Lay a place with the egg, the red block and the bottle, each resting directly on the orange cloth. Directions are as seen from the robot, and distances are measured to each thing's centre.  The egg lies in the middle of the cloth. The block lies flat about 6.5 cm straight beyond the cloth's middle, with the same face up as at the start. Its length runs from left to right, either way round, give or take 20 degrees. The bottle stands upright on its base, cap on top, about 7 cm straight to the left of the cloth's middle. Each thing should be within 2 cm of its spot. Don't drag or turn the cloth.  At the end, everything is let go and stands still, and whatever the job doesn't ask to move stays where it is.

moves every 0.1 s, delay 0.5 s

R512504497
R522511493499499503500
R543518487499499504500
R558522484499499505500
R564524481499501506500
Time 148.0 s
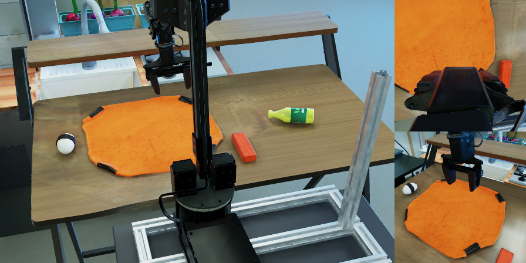C535 R488636473511599502402511484056

R565524482499502506500
R554524484499503505500
R544525486499504505500
R525526490498503504500
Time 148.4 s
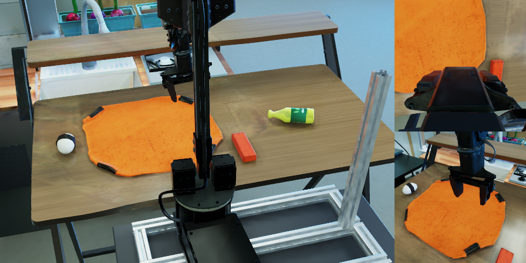C535 R500640471509600502403510478056

R511524493499503503500
R501515496
R499508497
R498505498
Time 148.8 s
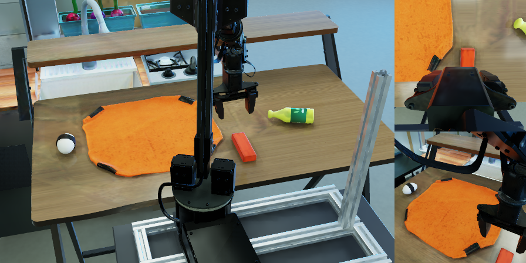C535 R522648466504600503403504475056

R499504498
R498504498
R498504499
R499503499
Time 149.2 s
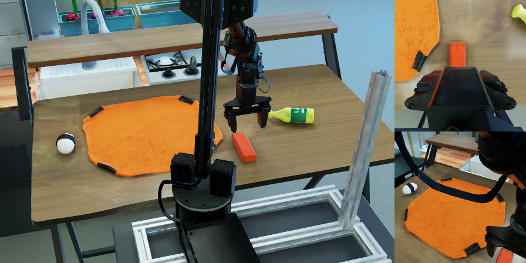C535 R527654465502600502403502476056

R500502499
hold
hold
hold
R499511499499501500500
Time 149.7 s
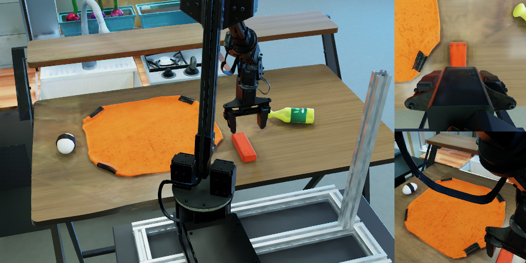C535 R527654464501600502403501477056

R498520498
R497524497499501500500
R497524497
R498518499
R498514499
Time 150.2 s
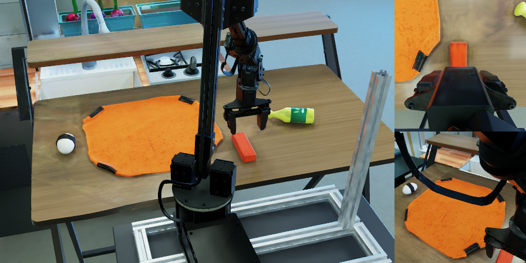C535 R527655464501600502403501477056

R498507500500501500461
R498502500500501500461
R498500501500500500474
R498500501500500500489
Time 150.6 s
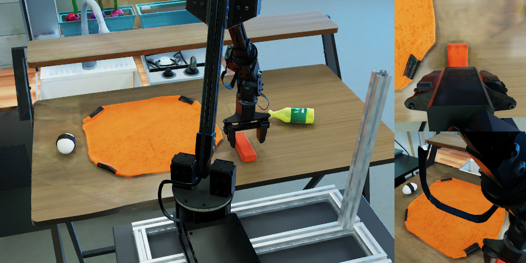C535 R527664464501600502403501478056

R499499501500500500489
R498499502500500500489
hold
hold
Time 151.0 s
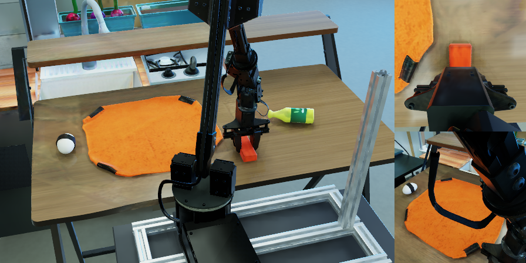C535 R527666463501600501402501478029

hold
hold
R498486502500501500490
R496473503501503500490
R478472514501515499490
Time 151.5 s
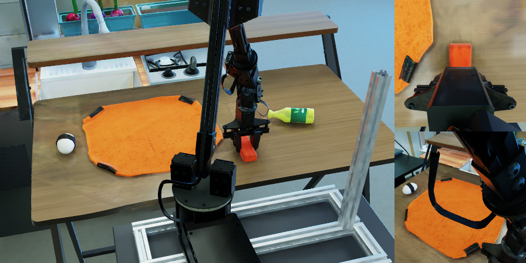C535 R527666463501600501402501479029

R462475525502527499490
R454485530501528499490
R456493528501528499490
R459498525501528499490
R460501522500529500490
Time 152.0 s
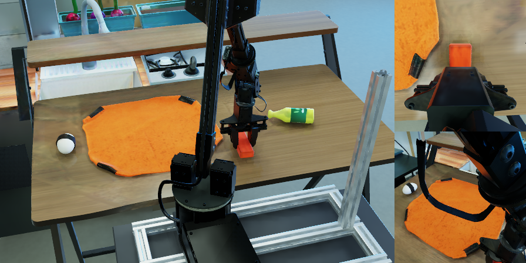C535 R524662463499600499401499488029

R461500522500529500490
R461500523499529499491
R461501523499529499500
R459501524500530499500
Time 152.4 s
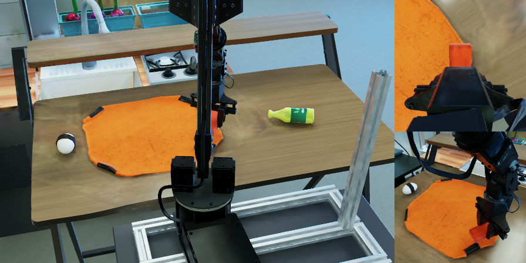C535 R507656472500600501407499536029

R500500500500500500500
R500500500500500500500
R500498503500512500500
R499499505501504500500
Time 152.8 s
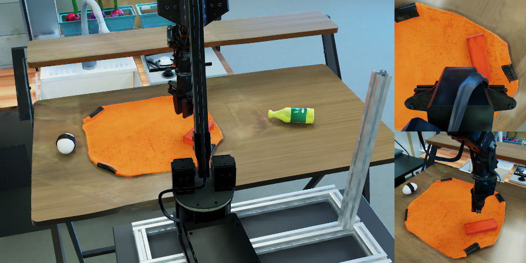C535 R491656481500600501435499576018

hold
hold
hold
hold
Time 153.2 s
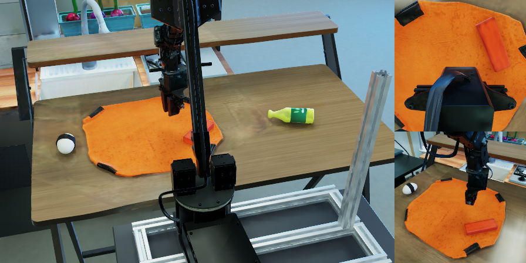C535 R485657484501600501449500586018

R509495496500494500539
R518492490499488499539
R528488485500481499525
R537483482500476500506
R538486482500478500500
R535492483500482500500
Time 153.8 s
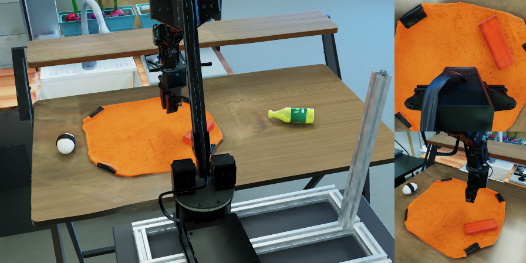C535 R485656485500600501449499586024

R523502488500490499500
R513509494501496499500
R505506498
R504503497
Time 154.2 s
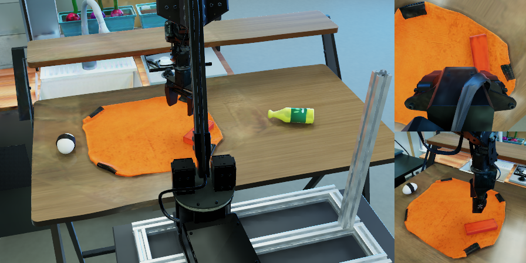C535 R494652480500600501424500565056

R504501498
R503501498
R503501498
R504501498
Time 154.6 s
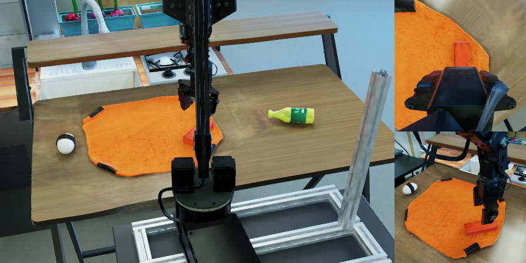C535 R501652477501600502415500553056

R503500500
R502500499
hold
hold
hold
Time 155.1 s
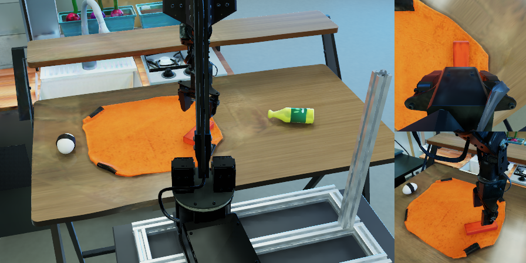C535 R501653476501600502415500553056

hold
R500511500
R501522499
R501527497
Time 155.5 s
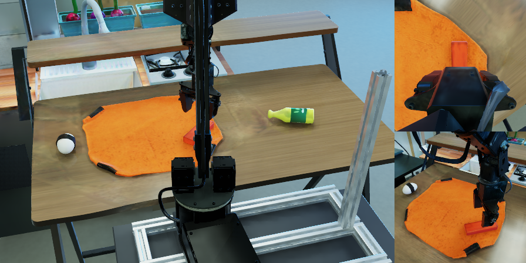C535 R502653476501600501415500553056

R501528496
R500521497
R500516497
R500509498499501501461
R499504498499501501461
R500501499499501500475
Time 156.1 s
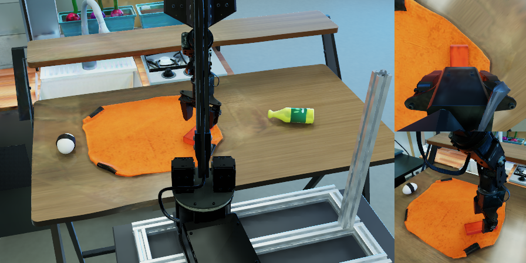C535 R502660476501600503415499553056

R500501499499501500489
R499501499499501501489
R499501499499501501489
hold
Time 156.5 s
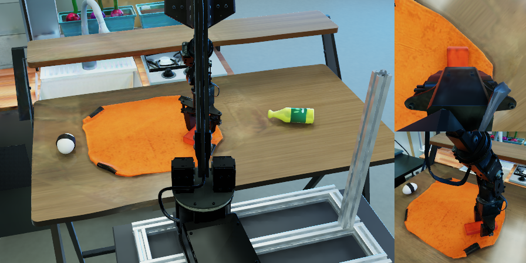C535 R503665476502600502415500552035

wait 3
R497488501500501500490
R495475503500503500490
R476474513500515500490
R459475527503527499490
R448485531503528499490
R447494528502528500490
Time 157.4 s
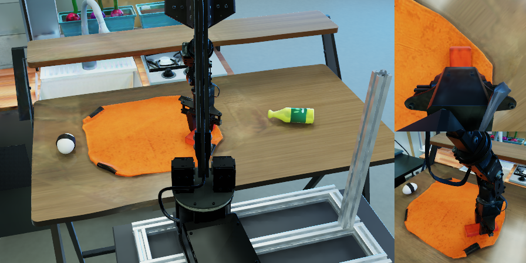C535 R503665476502600501415501552029

R451502524500527500490
R453504524500525499490
R464513518501516499490
R474521511501508499490
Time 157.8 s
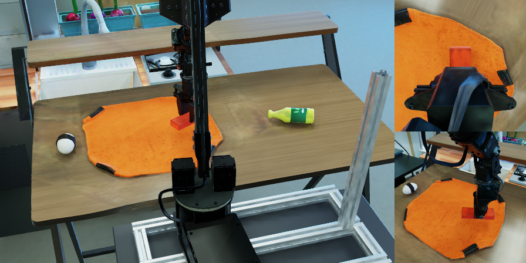C535 R493657481501600500436501577029

R487521504500503499490
R494516503
R496506503501499500514
R496500503502499500513
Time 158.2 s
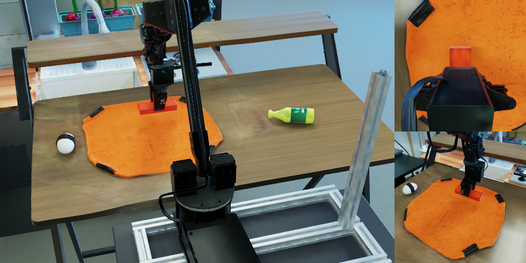C535 R475658490501600500472500596029

R497500502501499500509
R497498502
R497498501
R496498501
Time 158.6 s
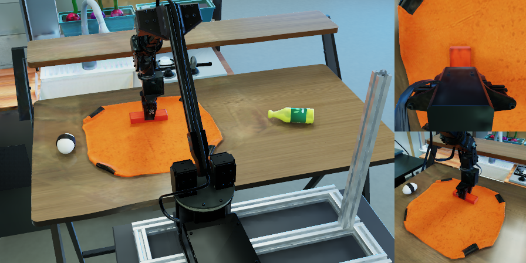C535 R471665491502600498478502597030

R498497502
R498499501
hold
hold
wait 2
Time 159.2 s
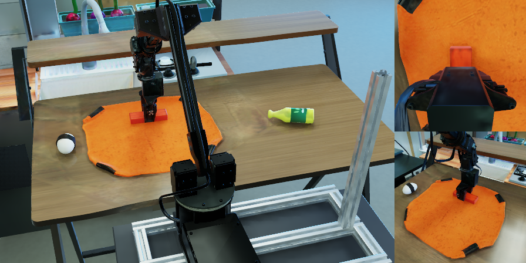C535 R471666492502600499477502597040

hold
R500487499
R500474500
R487463492501489500516
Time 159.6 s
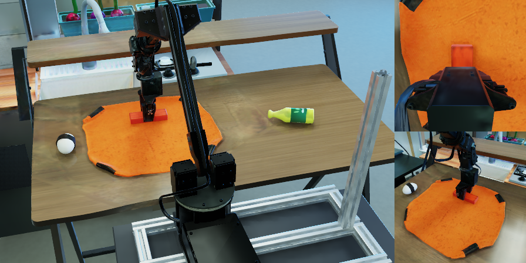C535 R470665492502600499477501597040

R475457484502477501516
R465469476501469501509
R461483471500467501500
R463495469499466500500
R465498470499466499500
R465496472500466500500
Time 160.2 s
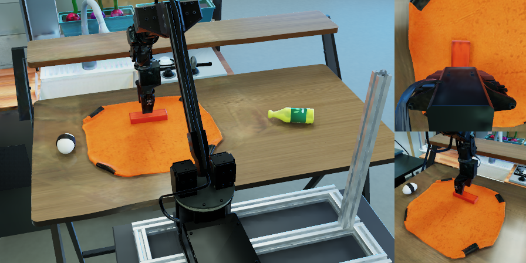C535 R468656491502600500469501595051

R466497472500466500500
R465497470499466500500
R463497469499466500500
R464501470499471500500
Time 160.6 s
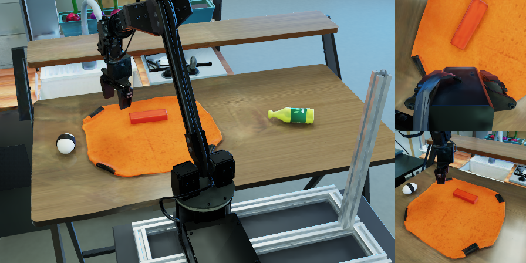C535 R454650481501600501429499571056

R465504471500474500500
R479510481500482499500
R490515490499490499500
R497511498499496500500
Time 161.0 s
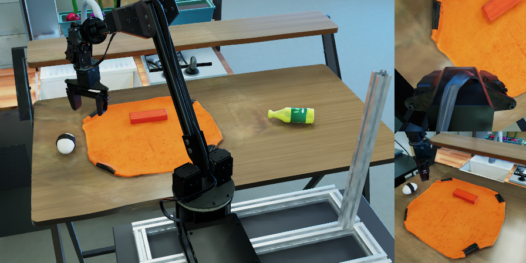C535 R442649471500600502405499530056

R500505500
hold
hold
hold
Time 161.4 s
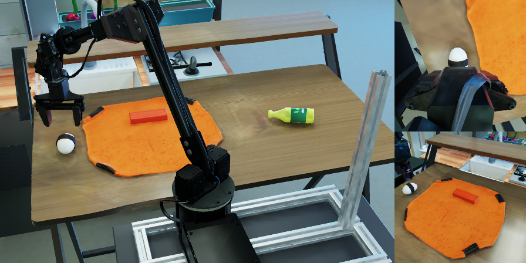C535 R432651461501600501400501500056

R501511501
R502522501
R503526499
R504526499
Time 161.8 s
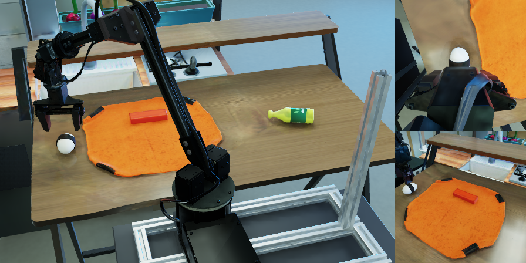C535 R431652461501600500400501497056

R505522498
R504517499
R503509499499500499471
R504504500500500499471
R503502500500500499483
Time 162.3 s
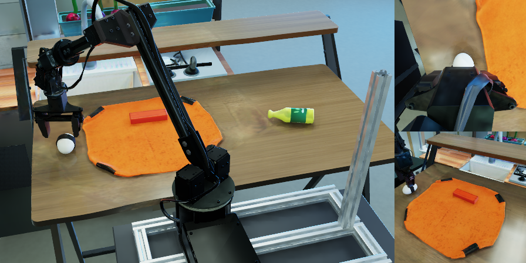C535 R430658462499600503400499496056

R503502499499501500488
R503501499499501500488
R503502499499501499488
R503501499
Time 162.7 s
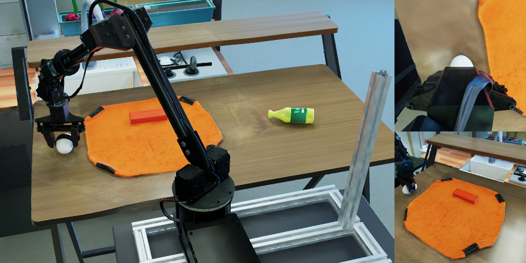C535 R430663462499600502400499496042

R502501500
R502501500
R502501500
hold
R503489500
R504477501
R523474508
R540472517
R556481522
R561489525502502502490
R560494524
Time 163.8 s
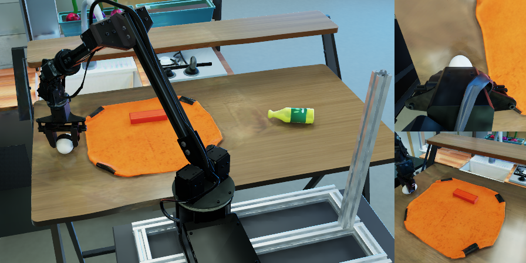C535 R431663461501600501400501497039

R557494523
R550498520501503501490
R543502517501503501490
R528510513
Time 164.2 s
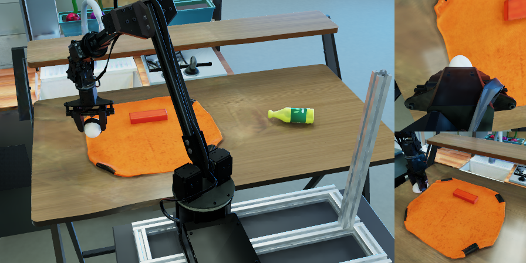C535 R449656467502600500400502494039

R517518508
R506518504
R501516501
R499508501500499500514
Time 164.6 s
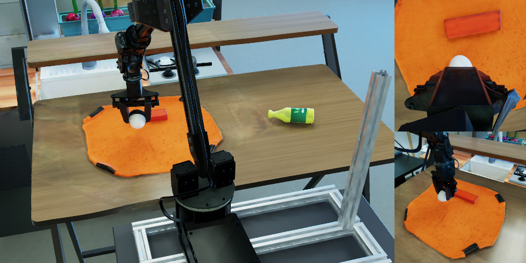C535 R470656475502600500400502494039

R498502501501499500513
R498499501501500501509
R497499502
R498499503
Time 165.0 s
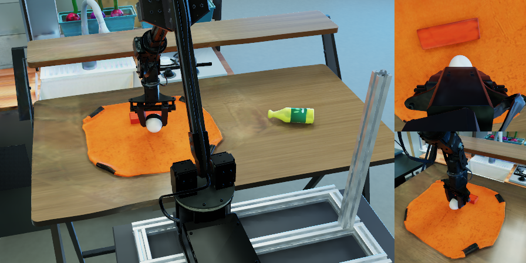C535 R477661478501600501400502496039

R498499502
R497499502
R498499502
hold
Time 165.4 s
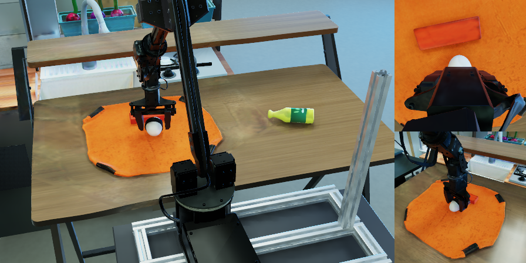C535 R477663477502600501400502496051

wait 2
R500488500
R501475500
R520466503499491498506
R538460508498483497506
R557472512496479496500
R567485514496475495500
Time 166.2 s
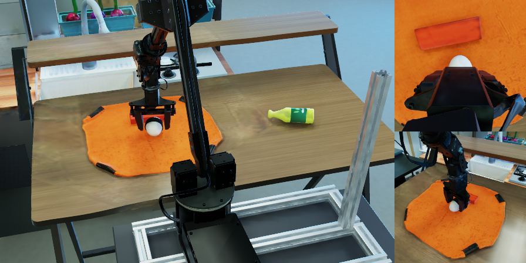C535 R477663477501600501400501496051

R568494511495474494500
R565495510494474493500
R563498509493473493500
R561499509494473494500
